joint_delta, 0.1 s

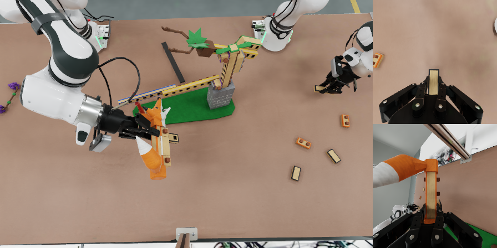R joints -7 25 39 -93 43 140 -5, 655 -84 376, 16 79 -60, 12 -62 -78, 31. L joints 124 33 -87 -150 31 137 110, 346 686 80, -2 -28 -96, -98 18 -3, 31. Camera 867 30 1046, -34 -1 -94, 2 100 -2

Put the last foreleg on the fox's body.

R500500500500500500500469 L495509457496457479464469
